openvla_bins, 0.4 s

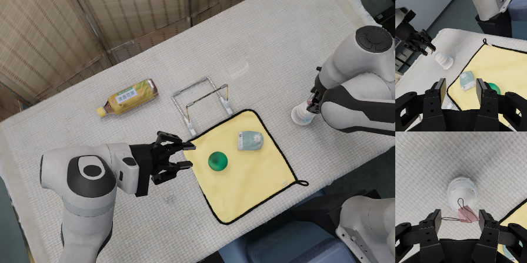R 342 -96 938, -1 26 96, -30 92 -25, 50. L -27 61 799, 86 -5 51, -16 92 36, 41. Camera 1018, 0 -26 -97

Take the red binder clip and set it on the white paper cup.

129 129 132 128 128 128 29 129 128 128 130 129 127 124
